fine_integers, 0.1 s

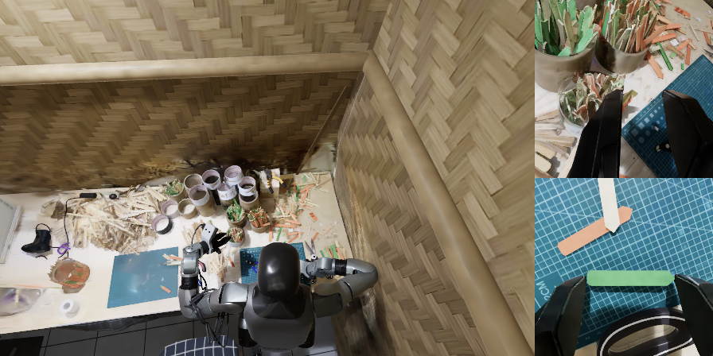R 154 -100 29, 12 29 -95, 97 -24 4, 56. L 244 221 173, 62 -62 -48, -56 -78 29, 25. Camera -120 36 1208, 54 3 -84, 7 -100 1
15445,-9993,2921,-23234,-18226,-4107,5619,24358,22142,17335,22609,-5196,11557,2471

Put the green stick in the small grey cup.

17166,-6898,6670,-22353,-18662,-6722,4402,24345,22148,17317,22614,-5209,11574,2552
